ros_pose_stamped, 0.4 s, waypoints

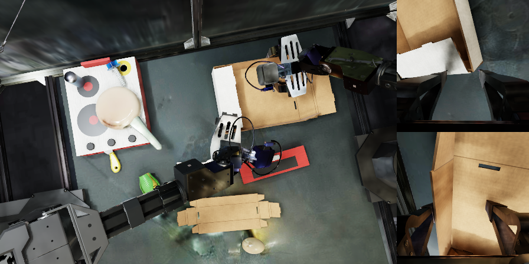R 320 -196 24, 25 27 -93, -96 -7 -28, 63. L 181 -24 51, 46 -18 -87, -82 29 -49, 44. Camera 131 54 767, 7 -2 -100, -19 -98 0
right_pose: {position: {x: 0.3199, y: -0.1957, z: 0.0239}, orientation: {x: -0.731, y: 0.657, z: -0.003, w: 0.187}}
right_gripper: {position: 0.0632}
left_pose: {position: {x: 0.1807, y: -0.0238, z: 0.0514}, orientation: {x: -0.556, y: 0.791, z: -0.213, w: 0.139}}
left_gripper: {position: 0.0439}

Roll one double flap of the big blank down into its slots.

right_pose: {position: {x: 0.3023, y: -0.2009, z: 0.0003}, orientation: {x: -0.740, y: 0.656, z: 0.003, w: 0.151}}
right_gripper: {position: 0.0635}
left_pose: {position: {x: 0.1769, y: -0.0259, z: 0.0517}, orientation: {x: -0.554, y: 0.794, z: -0.215, w: 0.130}}
left_gripper: {position: 0.0540}
